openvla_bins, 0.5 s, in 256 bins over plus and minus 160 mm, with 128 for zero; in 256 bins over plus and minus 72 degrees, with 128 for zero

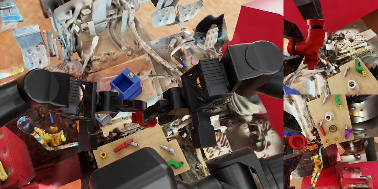R 32 72 780, -49 39 78, -86 -8 -50, 47. L -8 40 841, 71 12 70, -71 11 70, 36. Camera 1167, 0 -44 -90

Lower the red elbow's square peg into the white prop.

125 133 136 128 128 128 116 128 128 128 128 128 128 0
